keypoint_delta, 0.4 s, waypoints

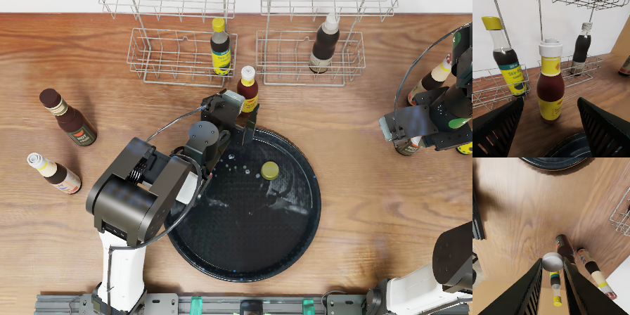R 341 679 284, 1 100 2, -25 -2 97, 30. L 5 797 418, 45 18 88, 89 0 -46, 80. Camera 896, 0 94 34, 100 0 0

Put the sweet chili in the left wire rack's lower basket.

R500500500498500504501500495 L516507532488500507514500494
